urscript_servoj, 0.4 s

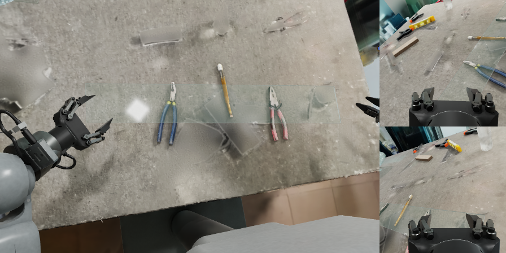R joints 64 -49 -101 98 48 -30 -55, 315 -468 165, 69 47 -56, 28 -88 -39, 71. L joints 88 -53 -51 -121 7 14 60, 377 247 182, 56 -54 -63, -82 -46 -33, 67. Camera 178 182 867, 18 -19 -96, -16 -97 16
servoj([1.1163, -0.8630, -1.7579, 1.7169, 0.8305, -0.5214, -0.9616]) # right
rq_move(51) # right
servoj([1.5373, -0.9211, -0.8988, -2.1132, 0.1135, 0.2477, 1.0398]) # left
rq_move(65) # left

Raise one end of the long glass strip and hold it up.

servoj([1.0761, -0.7981, -1.7990, 1.6674, 0.9397, -0.4932, -0.9266]) # right
rq_move(55) # right
servoj([1.4784, -0.8954, -0.8071, -2.1067, 0.1543, 0.2435, 1.0284]) # left
rq_move(67) # left
